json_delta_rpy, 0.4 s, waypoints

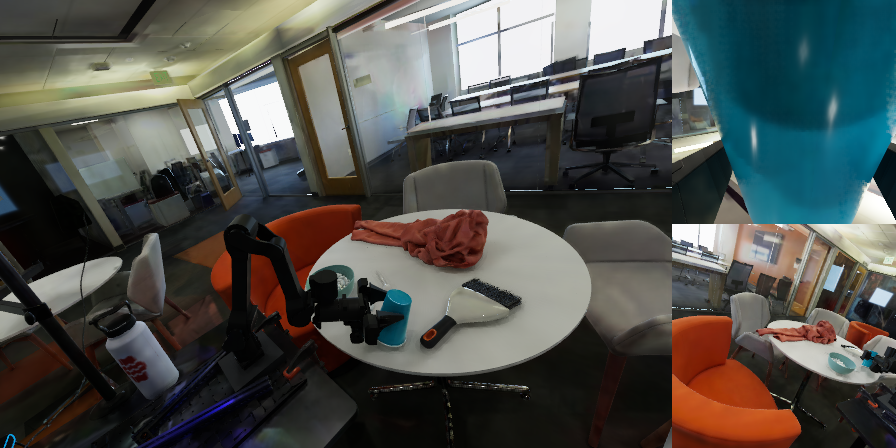R 319 -262 100, 76 -62 -22, 63 77 1, 69. Camera -70 -669 589, 53 76 -38, 73 -63 -25

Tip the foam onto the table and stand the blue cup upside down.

{"arm": {"position": {"x": -17.1, "y": 14.3, "z": -8.3}, "rotation": {"roll": 0.7, "pitch": 0.7, "yaw": -0.2}, "grip": 0.78}}
